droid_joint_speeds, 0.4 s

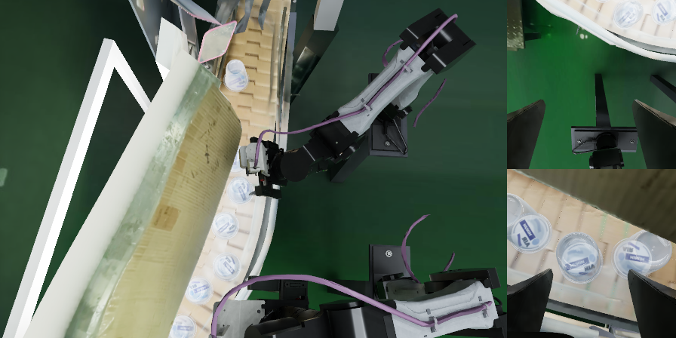R joints 42 87 44 8 28 18, 338 -15 92, 85 13 -52, 16 -99 1, 76. L joints 12 86 111 -87 6 10, 281 275 306, 49 0 -87, 1 -100 0, 87. Camera 320 206 1098, 1 -23 -97, -100 -5 0

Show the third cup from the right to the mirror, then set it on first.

[0.01, 0.00, 0.00, 0.00, 0.00, 0.00, 0.13, 0.00, 0.00, 0.00, 0.00, 0.00, 0.00, 0.00]
